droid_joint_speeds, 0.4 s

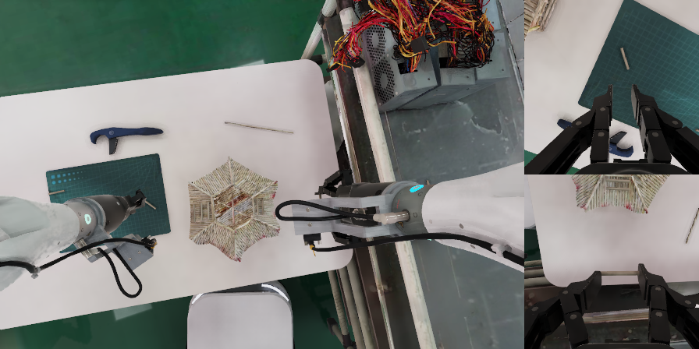R joints 128 -67 -117 62 -60 -72 24, 438 -156 276, 0 16 -99, 99 12 2, 39. L joints -102 60 97 -67 96 70 16, 434 237 133, 6 -2 -100, -57 82 -5, 19. Camera 452 1 865, 7 -7 -100, -1 -100 7

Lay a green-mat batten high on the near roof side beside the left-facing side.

[-0.31, -0.13, 0.07, -0.05, -0.10, 0.25, 0.16, 0.61, 0.22, 0.09, -0.01, 0.34, 0.02, -0.18, -0.07, 0.80]
